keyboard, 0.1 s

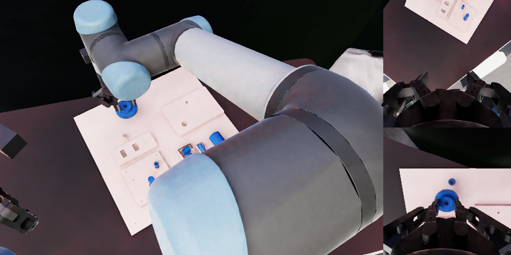R -180 673 446, 0 100 0, 85 0 52, 31. L -280 464 112, 0 100 -3, 87 -2 -49, 85. Camera 753, 0 88 48, 100 0 0

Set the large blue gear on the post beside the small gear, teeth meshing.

R> x31
